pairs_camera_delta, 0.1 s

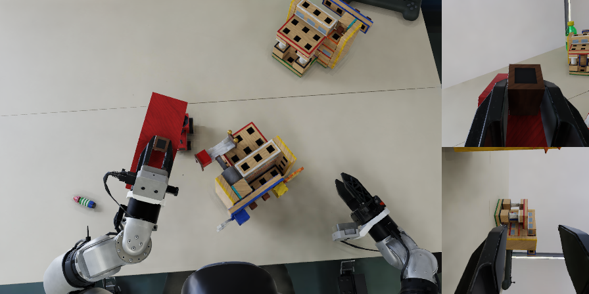R 252 70 861, -58 -77 28, 0 -34 -94, 44. L -104 -4 719, 20 -92 33, 95 27 18, 24. Camera 950, 0 -31 -95

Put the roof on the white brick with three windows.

R: position x=+3 y=-4 z=-4 rotation rx=+1.0 ry=+0.5 rz=+0.4 grip=+1 | L: position x=+25 y=+7 z=-15 rotation rx=-1.4 ry=+0.4 rz=+10.6 grip=-13
